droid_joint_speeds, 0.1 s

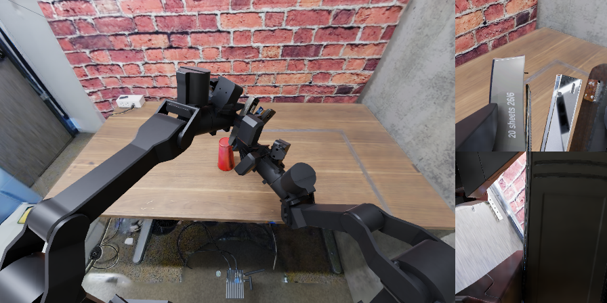R joints 23 102 43 79 -18 39, 413 -14 266, 71 64 31, 69 -51 -52, 30. L joints -26 96 91 -13 21 8, 434 -29 346, 64 -72 -29, -75 -66 -2, 58. Camera 17 12 637, 69 3 -73, 3 -100 -1

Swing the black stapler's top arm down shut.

[0.01, -0.01, -0.02, 0.00, 0.01, 0.00, 1.00, 0.04, 0.04, 0.08, -0.05, -0.04, 0.04, 0.85]
